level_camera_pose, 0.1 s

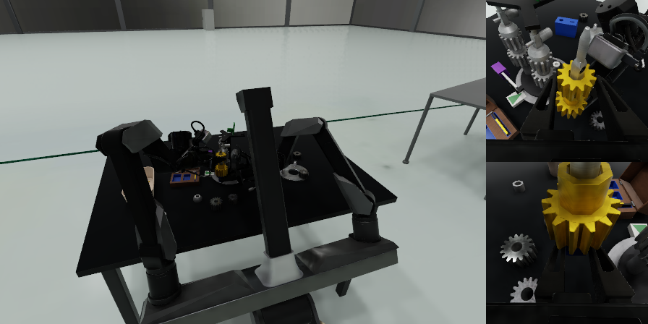R -84 601 845, -95 30 -3, -3 -2 100, 22. L -92 497 836, 65 31 69, 73 -1 -68, 41. Camera 680, 0 53 85, 100 0 0
R479650461405530497497498600022 L477624459565531569573499432041

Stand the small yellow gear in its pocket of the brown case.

R479651461405530498497499600000 L477611460566526571573501432030
